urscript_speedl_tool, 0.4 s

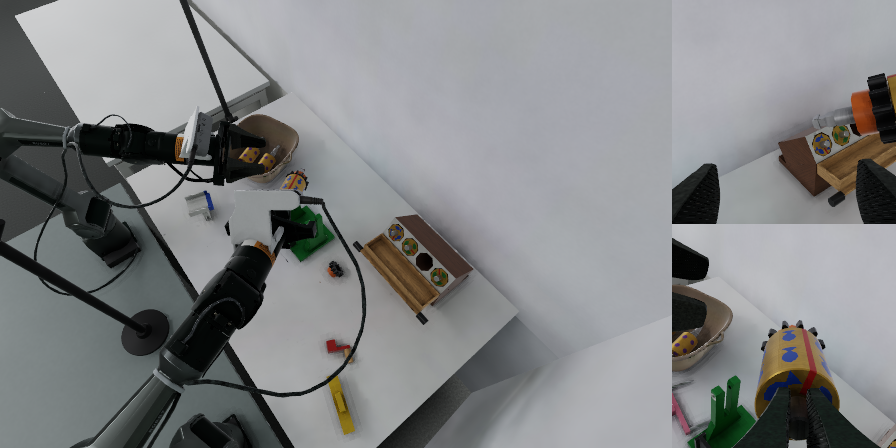R -95 542 354, 19 37 91, 98 -17 -13, 12. L -157 569 488, 98 21 6, 6 0 -100, 66. Camera 902, -1 86 50, 100 1 0

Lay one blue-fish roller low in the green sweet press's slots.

speedl(in_tool([-0.001, -0.002, 0.001, 0.00, 0.00, 0.01]), a=5) # right
rq_move(255) # right
speedl(in_tool([0.040, 0.032, 0.019, 0.03, -0.26, -1.22]), a=5) # left
rq_move(76) # left
